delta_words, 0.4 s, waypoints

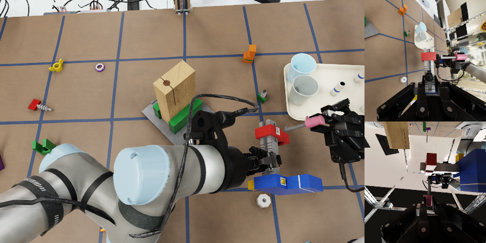R 237 480 210, -90 -43 2, -5 6 -100, 18. L 152 545 153, 74 63 23, 65 -75 -6, 27. Camera 809, -4 91 41, 100 4 0

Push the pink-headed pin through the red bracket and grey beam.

R left 13 down 3 away 3 tipnear 3 cw 1 tipleft 2 close 18 L right 0 close 27
